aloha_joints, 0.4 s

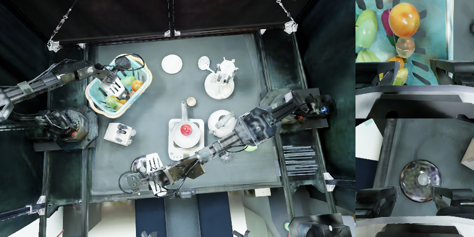R joints 23 48 -44 -14 60 19, -225 144 81, 2 47 -88, 98 15 10, 51. L joints 37 -20 47 -21 51 7, 108 227 108, -10 -34 -93, -74 -60 30, 47. Camera -213 21 964, 23 -1 -97, -8 -100 -1
[0.649, -0.354, 0.815, -0.373, 0.891, 0.127, 0.74, 0.403, 0.832, -0.763, -0.243, 1.051, 0.325, 0.80]

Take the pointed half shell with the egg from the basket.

[0.665, -0.283, 0.837, -0.411, 0.832, 0.179, 0.72, 0.403, 0.832, -0.763, -0.243, 1.051, 0.325, 0.81]
